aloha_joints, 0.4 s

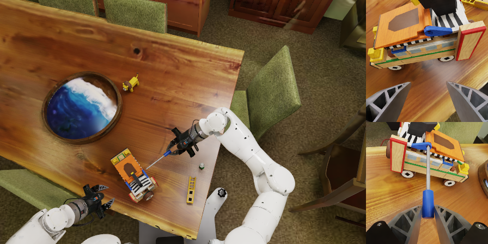R joints 153 53 -157 -78 20 -14 77, 412 18 158, -22 71 -67, 76 55 34, 15. L joints -119 -43 166 -139 -46 -11 -17, 238 282 143, 44 -44 -78, -84 -50 -20, 49. Camera 55 -39 1285, 41 -1 -91, -4 -100 -1
[-2.069, -0.745, 2.901, -2.422, -0.807, -0.195, -0.301, 0.60, 2.672, 0.923, -2.733, -1.355, 0.357, -0.242, 1.341, 0.18]

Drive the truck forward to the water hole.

[-1.902, -0.692, 2.925, -2.513, -0.910, -0.301, -0.195, 0.61, 2.671, 0.918, -2.733, -1.357, 0.357, -0.240, 1.338, 0.00]
